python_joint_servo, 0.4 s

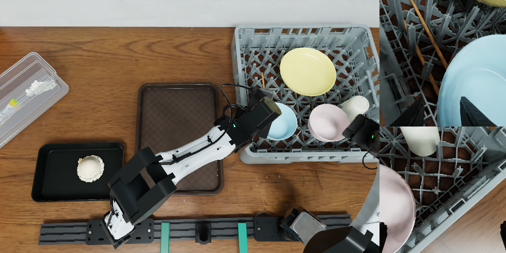R joints -39 71 64 -54 0 0, 229 -444 204, 37 -31 -88, -65 -76 0, 95. L joints -57 113 85 -17 -11 -29, 327 -172 142, 55 -45 -70, -45 -87 21, 27. Camera 9 46 907, 35 -1 -94, -1 -100 0
right.servo_j([-0.679, 1.235, 1.110, -0.948, 0.005, 0.005])
right.gripper.move(0.095)
left.servo_j([-0.989, 1.981, 1.478, -0.302, -0.198, -0.510])
left.gripper.move(0.027)

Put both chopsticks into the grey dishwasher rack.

left.servo_j([-0.994, 1.756, 1.354, -0.272, -0.200, -0.513])
left.gripper.move(0.076)
